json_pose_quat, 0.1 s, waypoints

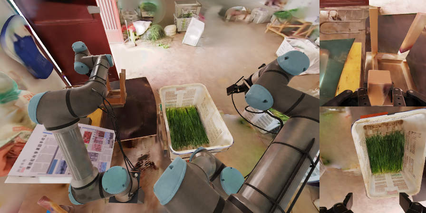R 373 -335 1097, 47 0 -88, -1 100 -1, 88. L 723 585 920, 24 6 -97, 17 -99 -1, 39. Camera -128 60 1582, 64 2 -77, 2 -100 -1
{"right": {"position": [0.373, -0.335, 1.097], "rotation": [0.244, -0.003, 0.970, -0.002], "gripper": 0.088}, "left": {"position": [0.723, 0.585, 0.920], "rotation": [0.018, -0.988, -0.084, -0.125], "gripper": 0.039}}

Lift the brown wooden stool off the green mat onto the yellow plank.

{"left": {"position": [0.728, 0.550, 0.906], "rotation": [0.000, -0.989, 0.046, -0.139], "gripper": 0.000}}
